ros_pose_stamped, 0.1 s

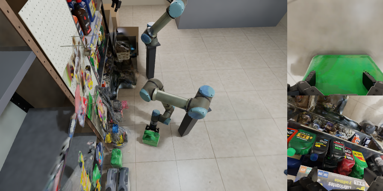R 376 -530 438, 49 1 -87, -2 100 0, 88. L 368 371 -496, 25 28 -93, -76 65 -1, 87. Camera 688 907 1128, -22 -53 -82, -92 39 0
right_pose: {position: {x: 0.3757, y: -0.5304, z: 0.4379}, orientation: {x: -0.009, y: 0.967, z: 0.002, w: 0.255}}
right_gripper: {position: 0.0875}
left_pose: {position: {x: 0.3677, y: 0.3713, z: -0.4962}, orientation: {x: -0.410, y: 0.892, z: 0.074, w: 0.174}}
left_gripper: {position: 0.0873}

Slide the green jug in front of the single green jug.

right_gripper: {position: 0.0876}
left_pose: {position: {x: 0.3751, y: 0.3909, z: -0.4958}, orientation: {x: -0.378, y: 0.906, z: 0.070, w: 0.176}}
left_gripper: {position: 0.0876}
